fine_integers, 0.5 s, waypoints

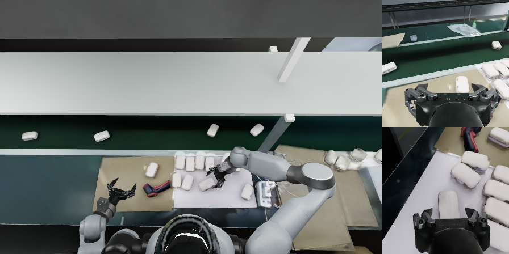R 337 -100 63, -20 46 -87, 91 41 0, 77. L 310 346 197, 81 -19 -55, -25 -97 -3, 102. Camera 35 -13 1306, 47 2 -88, 1 -100 -2
33702,-9975,6311,-14533,-22458,-3956,7738,30992,34623,19680,26691,-3616,14396,10180

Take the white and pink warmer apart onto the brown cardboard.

32857,-8408,3341,-14267,-22592,-3860,7608,30992,34624,19680,26691,-3616,14396,10180
